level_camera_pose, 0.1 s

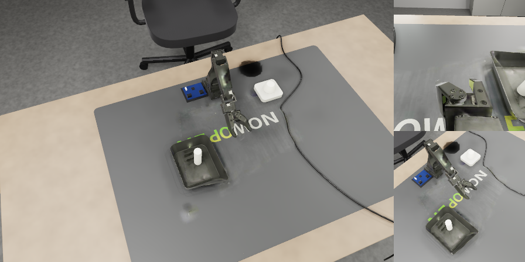R 116 699 434, 26 46 -85, -95 -4 -31, 37. Camera 763, 0 85 53, 100 0 0
R529675359526546415405496469037

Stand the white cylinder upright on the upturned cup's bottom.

R516674353503547412400495494037
